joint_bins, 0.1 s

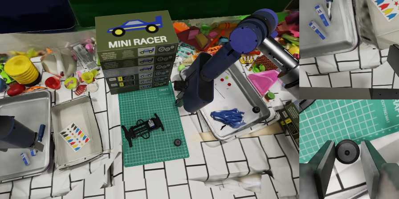R joints 162 -90 -133 -40 52 89 -35, 575 22 65, 5 25 -97, 98 -19 0, 25. L joints 58 81 -92 -109 -13 141 -18, 408 481 116, -1 0 -100, -1 -100 0, 90. Camera 293 147 623, 46 -3 -89, -2 -100 2

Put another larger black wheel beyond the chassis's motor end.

128 128 126 128 129 127 129 40 128 128 128 128 128 128 128 254
